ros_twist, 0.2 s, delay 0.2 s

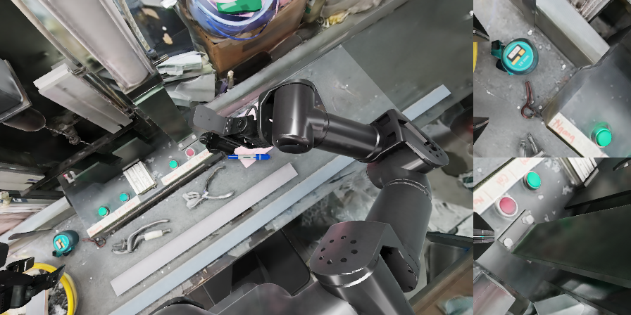R 401 -173 117, 46 46 -76, 70 -71 0, 0. L 340 352 118, 18 -19 -97, -72 -69 0, 78. Camera 199 -150 759, 16 -11 -98, -55 -83 0

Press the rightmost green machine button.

right_twist: {linear: {x: 0.001, y: 0.002, z: -0.009}, angular: {x: 0.00, y: 0.00, z: 0.00}}
right_gripper: {position: 0.000}
left_twist: {linear: {x: 0.000, y: 0.000, z: 0.000}, angular: {x: 0.00, y: 0.00, z: 0.00}}
left_gripper: {position: 0.079}
